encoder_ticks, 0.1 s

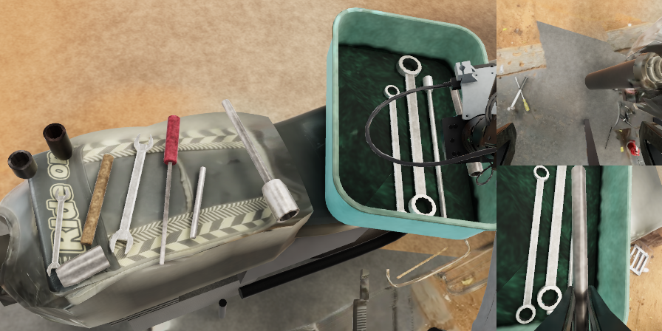R joints -28 89 109 -74 12 -22, 308 -507 194, 41 -44 -80, -24 -90 38, 12. L joints 13 78 98 -83 5 12, 280 358 168, 46 1 -89, -1 -100 -1, 98. Camera 60 -7 752, 42 -24 -88, -26 -96 13
1733,3063,3284,1203,2182,1792,12,2194,2935,3165,1101,2110,2190,98

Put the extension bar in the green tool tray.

1682,3088,3263,1262,2202,1739,0,2194,2935,3165,1101,2110,2190,98
